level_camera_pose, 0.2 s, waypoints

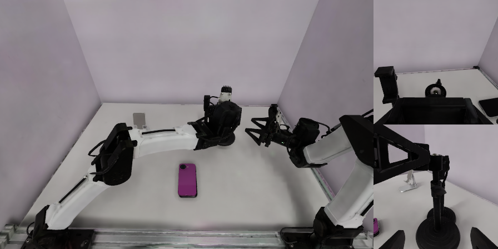R 267 480 547, -82 1 57, 57 0 82, 71. L 158 415 580, 26 13 96, 96 -9 -25, 71. Camera 661, 0 66 75, 100 -1 0
R567620387418501557557500582071 L539604395526513596596491475071

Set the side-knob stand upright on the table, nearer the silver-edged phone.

R567620387418501557557500582070 L539605395526513596596492474057
